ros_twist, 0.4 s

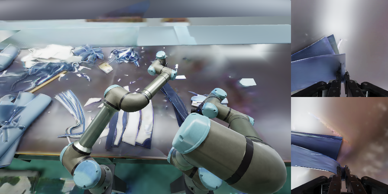R 350 -329 103, -6 25 -97, -97 -24 0, 9. L 841 -168 110, 23 -20 -95, 97 15 20, 8. Camera -93 1 915, 65 2 -76, 1 -100 -2

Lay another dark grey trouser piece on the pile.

right_twist: {linear: {x: -0.007, y: -0.001, z: -0.049}, angular: {x: 0.00, y: 0.00, z: 0.00}}
right_gripper: {position: 0.000}
left_twist: {linear: {x: 0.008, y: 0.003, z: -0.046}, angular: {x: 0.00, y: 0.00, z: 0.00}}
left_gripper: {position: 0.000}
